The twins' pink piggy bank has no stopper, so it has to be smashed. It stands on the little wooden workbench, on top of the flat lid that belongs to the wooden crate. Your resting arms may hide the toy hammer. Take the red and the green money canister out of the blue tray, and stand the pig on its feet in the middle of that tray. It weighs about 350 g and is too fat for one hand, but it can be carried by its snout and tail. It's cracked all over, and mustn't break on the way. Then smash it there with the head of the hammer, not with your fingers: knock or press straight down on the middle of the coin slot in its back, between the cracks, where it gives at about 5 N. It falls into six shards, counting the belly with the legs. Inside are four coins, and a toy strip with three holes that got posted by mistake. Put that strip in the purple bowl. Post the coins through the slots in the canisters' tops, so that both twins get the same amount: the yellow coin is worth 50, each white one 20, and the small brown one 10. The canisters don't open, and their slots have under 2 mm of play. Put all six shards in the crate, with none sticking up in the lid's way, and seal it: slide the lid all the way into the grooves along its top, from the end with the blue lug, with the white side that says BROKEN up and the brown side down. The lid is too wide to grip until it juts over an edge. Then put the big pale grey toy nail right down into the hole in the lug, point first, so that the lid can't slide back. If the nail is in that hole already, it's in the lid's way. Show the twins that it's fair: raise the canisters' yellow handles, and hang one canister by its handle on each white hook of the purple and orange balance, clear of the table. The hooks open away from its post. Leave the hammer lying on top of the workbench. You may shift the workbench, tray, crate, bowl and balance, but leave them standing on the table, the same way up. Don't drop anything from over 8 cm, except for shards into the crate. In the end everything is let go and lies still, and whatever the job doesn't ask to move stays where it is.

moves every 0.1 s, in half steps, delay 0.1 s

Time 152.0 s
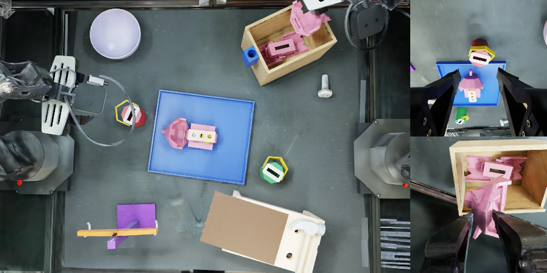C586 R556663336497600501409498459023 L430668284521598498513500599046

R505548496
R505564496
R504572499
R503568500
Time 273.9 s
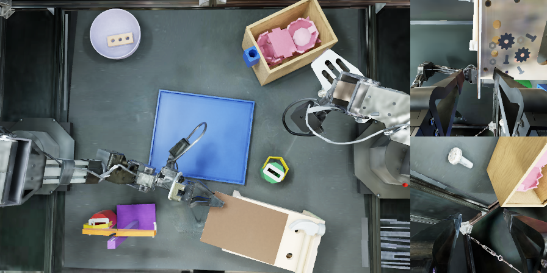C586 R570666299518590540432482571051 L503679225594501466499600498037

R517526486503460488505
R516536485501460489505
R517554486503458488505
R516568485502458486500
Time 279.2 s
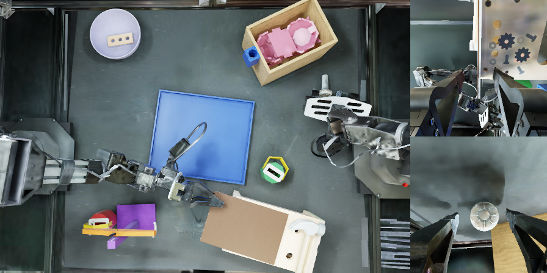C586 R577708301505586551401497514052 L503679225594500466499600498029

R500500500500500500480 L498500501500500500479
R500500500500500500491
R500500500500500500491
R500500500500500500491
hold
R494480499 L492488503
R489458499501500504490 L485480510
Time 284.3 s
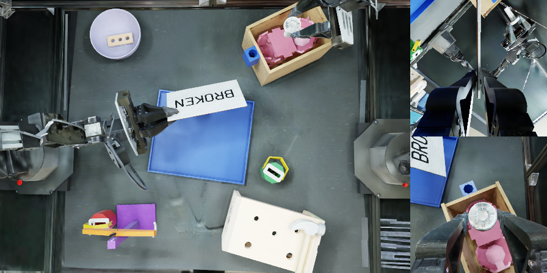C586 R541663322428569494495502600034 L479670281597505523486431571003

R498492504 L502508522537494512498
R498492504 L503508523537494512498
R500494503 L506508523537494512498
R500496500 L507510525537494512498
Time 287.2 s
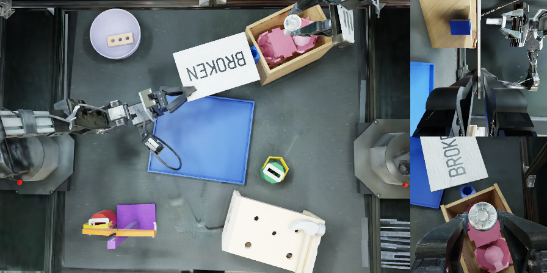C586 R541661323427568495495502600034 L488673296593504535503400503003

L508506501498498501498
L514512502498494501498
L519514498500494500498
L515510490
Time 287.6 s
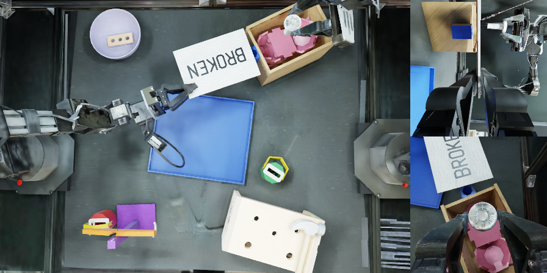C586 R541661323427568495495502600034 L488674298592504539503400504003

L514508489503500500498
L512510493
L512510493501498502498
L511510491
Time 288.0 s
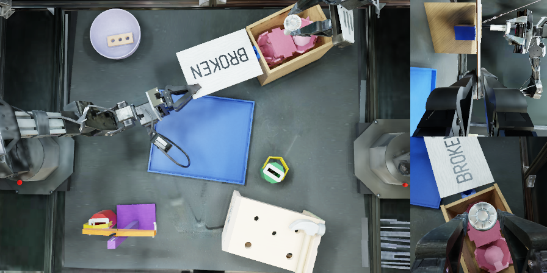C586 R541661323427568495495502600034 L490676298591505541503400504003

L510508490
L507506489
L505502491
L503504490
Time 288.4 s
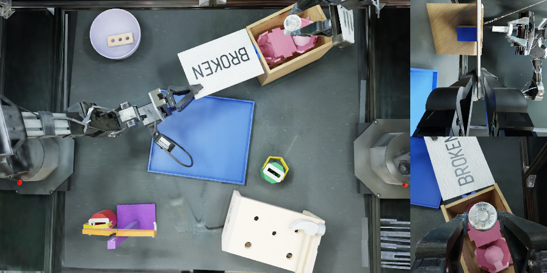C586 R541661323427568495495502600034 L491677298591505542503400504003

L503502490
L503502490
L503500490
L503502490
L504500492
hold
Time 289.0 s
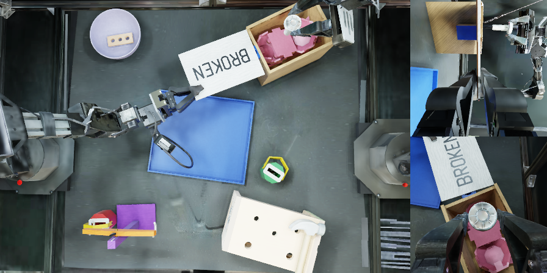C586 R541661323427568495495502600034 L491677297591505541503400504003

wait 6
L503502500
L504500502
L505500506
L505500509
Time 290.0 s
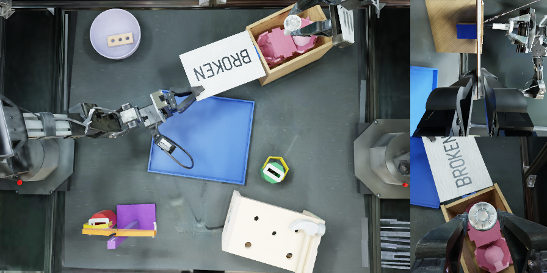C586 R541661323427568495495502600034 L492677297591505541504400504003

L504500512
L504500515
L505500516500496497498
L506500518500494497498
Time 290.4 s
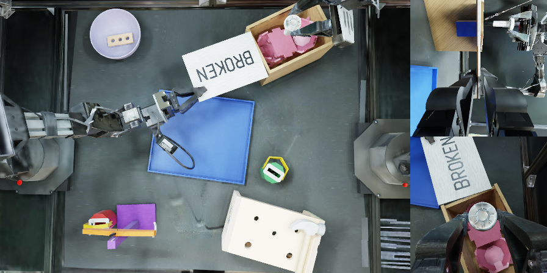C586 R541661323427568495495502600034 L494677296592505540504400503003

L507498515500494497498
L510498513500494497498
L511498511500494497498
L511498511500492497498
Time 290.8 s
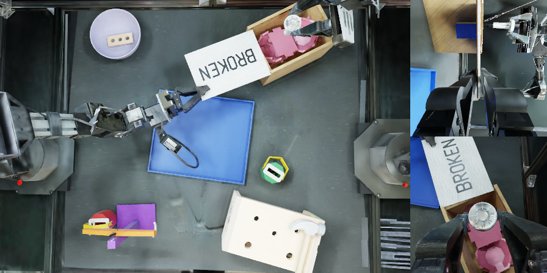C586 R541661323427568495495502600034 L495677297591504541503400503003

L511496511500492497498
L510496510500492497498
L506498511
L501496512
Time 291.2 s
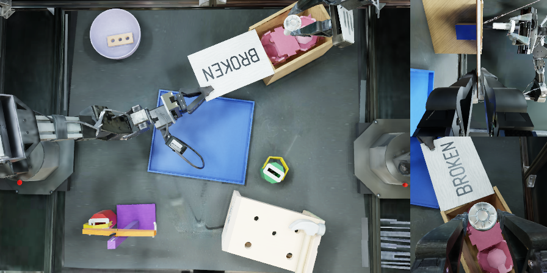C586 R541661323427568495495502600034 L497678297590504543502400503003

L498498514
L500496513
L499496511
L497498512
L497498510
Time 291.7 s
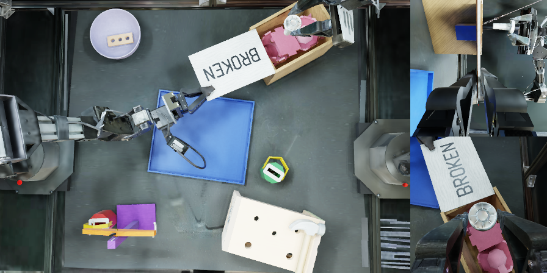C586 R541661323427568495495502600034 L498678297590503544502400503003

L498498507
L498496507
L499496506
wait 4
L500498500
L503498498500498500498
L506500495502496499498
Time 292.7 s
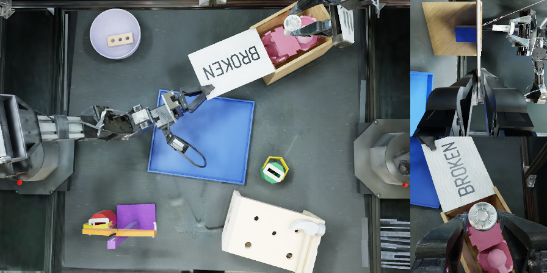C586 R541661323427568495495502600034 L498677298589503545502400503003

L509500493502494499498
L511502489499492498498
L514500489499492498498
L514500492499494498498
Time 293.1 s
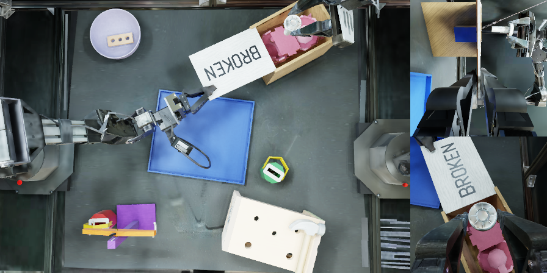C586 R541661323427568495495502600034 L499677297588502548501400502003

L512504493498494501498
L515500493
L515500496500496500498
L511502494
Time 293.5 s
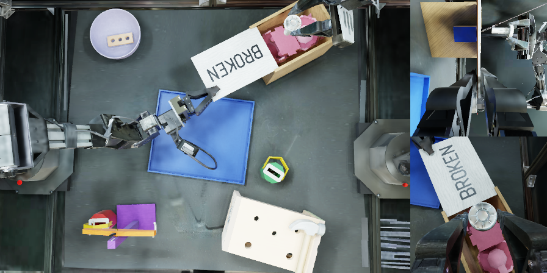C586 R541661323427568495495502600034 L500677297586502551501400502003

L507500492
L502500493
L504502492
L502502493
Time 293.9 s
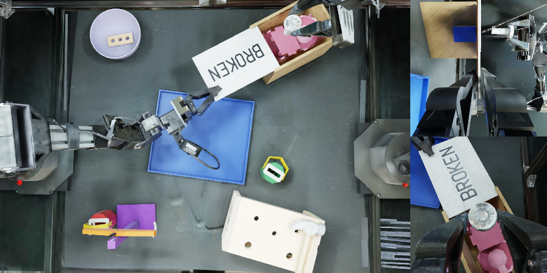C586 R541661323427568495495502600034 L501677297585502553501400502003

L503500490
L501500494
L502500496
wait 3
L502500496
L502500496
L502500496
hold
L506502501
L510504503
L516502508
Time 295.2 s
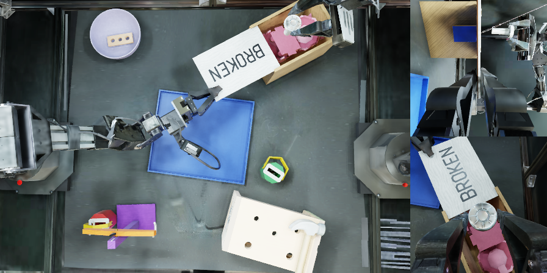C586 R541661323427568495495502600034 L502677297585502553501400502003

L521500511500502497498
L522502515
L524502517
L528500519
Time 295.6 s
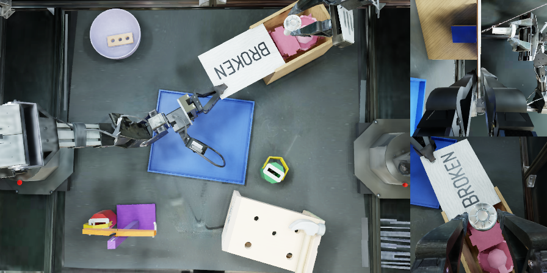C586 R541661323427568495495502600034 L505678298585501552500400502003

L532502521500500497498
L532500521
L529498521
L522500518
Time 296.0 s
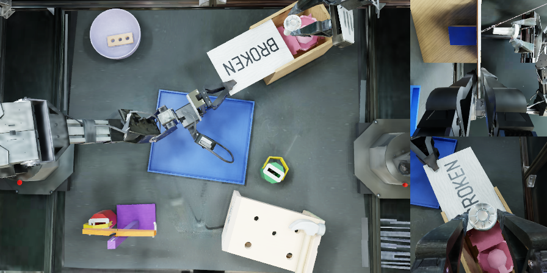C586 R541661323427568495495502600034 L511678301585500552499400502003

L519498518
L515496516
L515498516
L511500514
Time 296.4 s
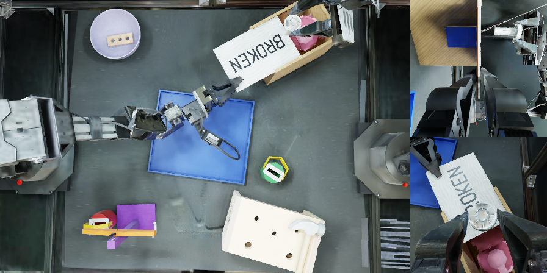C586 R541661323427568495495502600034 L514678303585500552499400502003

L511498514
L511498514
L506498511
L502496509
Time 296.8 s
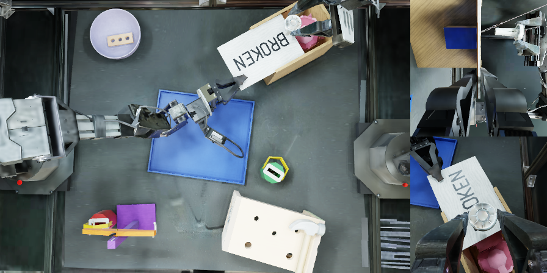C586 R541661323427568495495502600034 L517679304585500552499400502003

L499498508
L497498510
L499498508
L499498508
L499496506
L500498503
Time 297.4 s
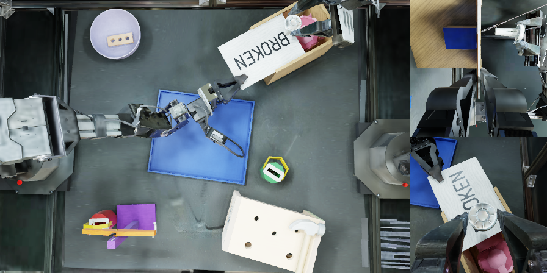C586 R541661323427568495495502600034 L517679304586500552499400502003

L500500503
L498498504
L500498503
L500496503
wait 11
L500500500502500499514
L500496500502500499514
L488498491500500500510
L478500485500498500500
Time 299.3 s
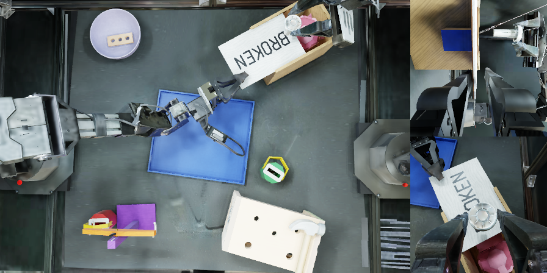C586 R541661323427568495495502600034 L517678305585499552498400501015

L463504473
L456506461
L469508461500502503495
L484508470500504503495
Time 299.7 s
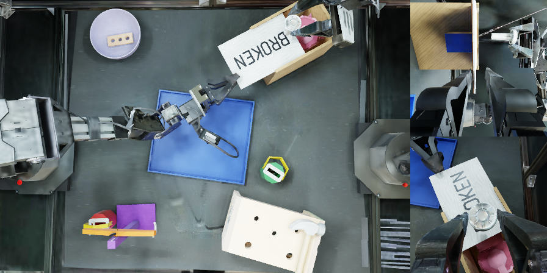C586 R541661323427568495495502600034 L511678303584498554497400501015

L490506480500502500493
L490506485
L500510487500504503493
L510506487
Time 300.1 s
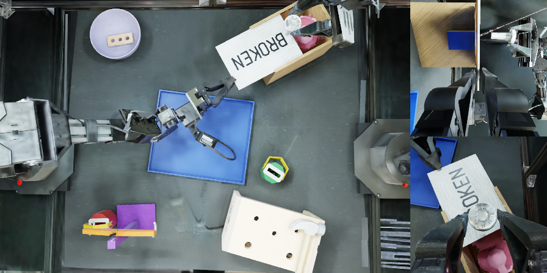C586 R541661323427568495495502600034 L510678302584498555497400501004

L519508495
L528508501
L535508506
L541506513
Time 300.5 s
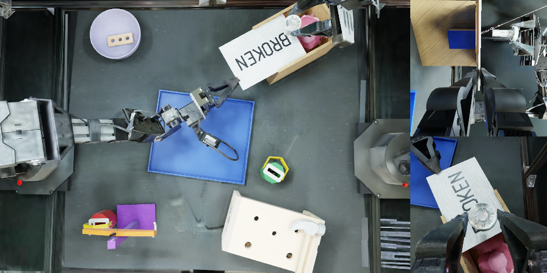C586 R541661323427568495495502600034 L513678302584498553497400501003

L542506521
L543506522
L544506524
L544504524
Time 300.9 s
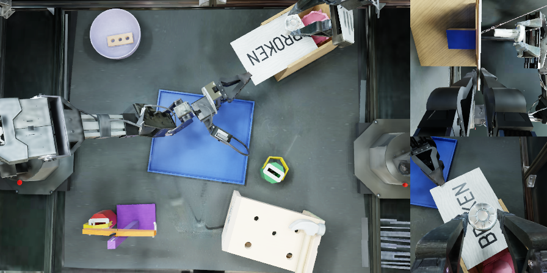C586 R541661323427568495495502600034 L520678305585499553497400502003

L530506515
L526506513
L524506514
L524502514
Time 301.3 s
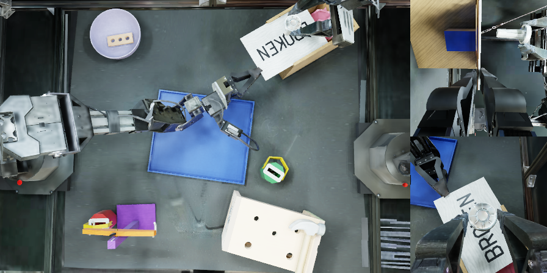C586 R541661323427568495495502600034 L526678308585499553497400502003

L517506512
L514504512
L514506514
L516500513
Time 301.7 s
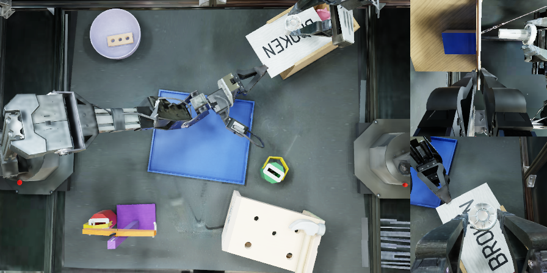C586 R541661323427568495495502600034 L529678309585499552498400502003

L511504511
L510504510
L512502509
L507502509
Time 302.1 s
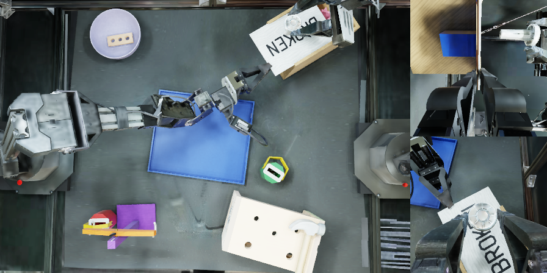C586 R541661323427568495495502600034 L531678311585499552498400502003

L503502508
L501502504
L501500504
L501502504
L501502504
L501504504
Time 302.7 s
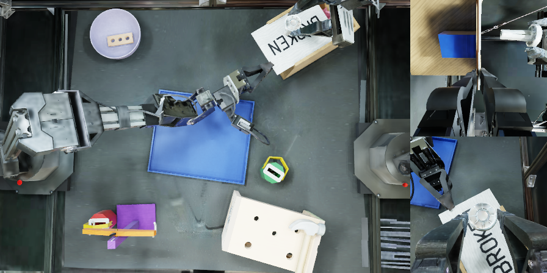C586 R541661323427568495495502600034 L532679311585499552498400502003

L498500504
L498500504
hold
hold
L497502502
L498502501
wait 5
L500502503500498500514
L498502501500498500511
L493500495500498500507
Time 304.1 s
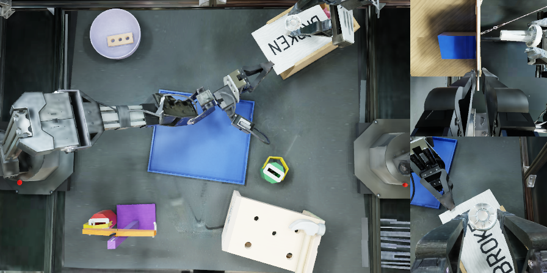C586 R541661323427568495495502600034 L532678312585499553498400501009

L493494478500498500500
L492498471
L493494465499500498500
L496488460
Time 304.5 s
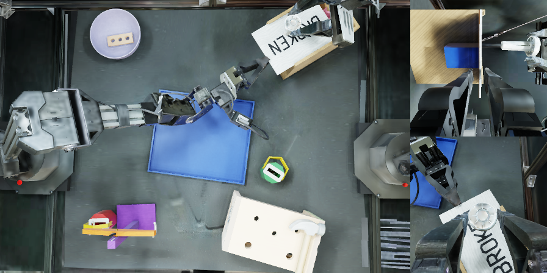C586 R541661323427568495495502600034 L529680314582499557498400501013

L499486463
L502488463500502500500
L501490466
L502490468
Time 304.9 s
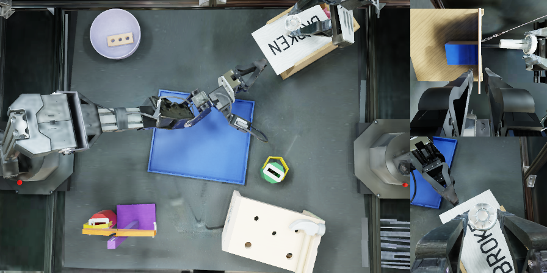C586 R541661323427568495495502600034 L528679313582499558498400501013

L504490469
L505492473499504498488
L507496474499504498488
L509494473
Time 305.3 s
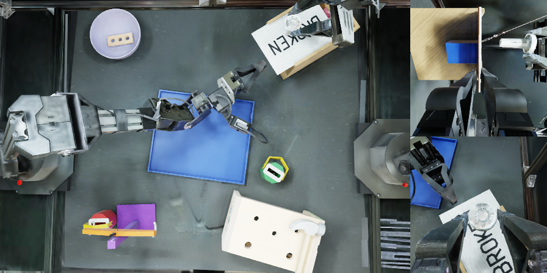C586 R541661323427568495495502600034 L528679312581499558498400501002

L509494473
L509494473
L509494473
L509494473
L509496473
L507498477
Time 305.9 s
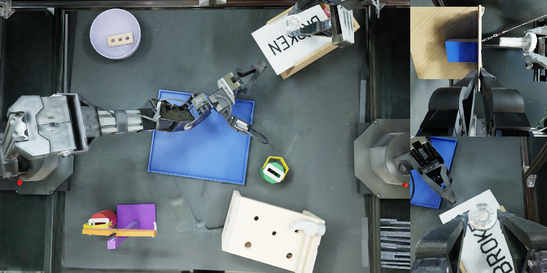C586 R541661323427568495495502600034 L528679311582499558498400501000

L504494486
L500496497
hold
hold
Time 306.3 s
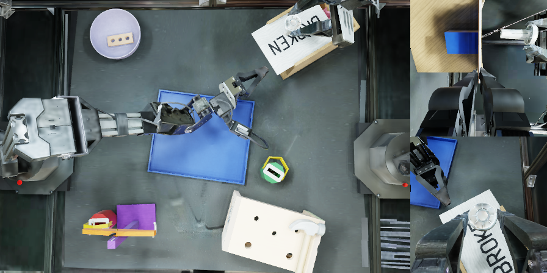C586 R541661323427568495495502600034 L529679309582499557498400501000

hold
hold
hold
hold
hold
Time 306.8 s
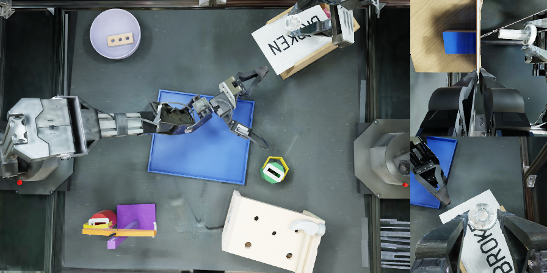C586 R541661323427568495495502600034 L529679309582499557498400502000

hold
L504506502
L511508504
L515506509
L520504512
L522512515
L525512519
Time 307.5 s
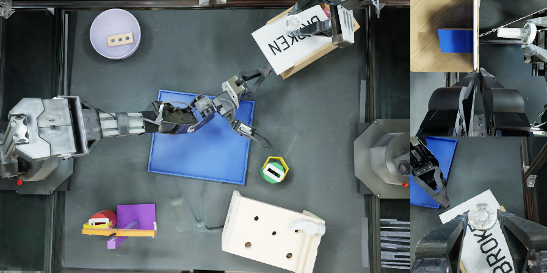C586 R541661323427568495495502600034 L531678309583498556497400502000

L526514523
L527514527
L526514530
L525514529
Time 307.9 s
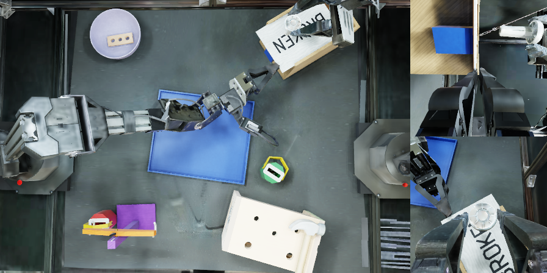C586 R541661323427568495495502600034 L536678311583499556497400503000

L516512523
L516512520
L516512520
L516514520
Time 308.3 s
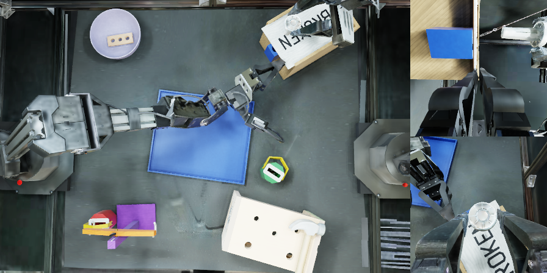C586 R541661323427568495495502600034 L538678312583499556497400503000

L515512522
L515514522
L510512520
L509510518
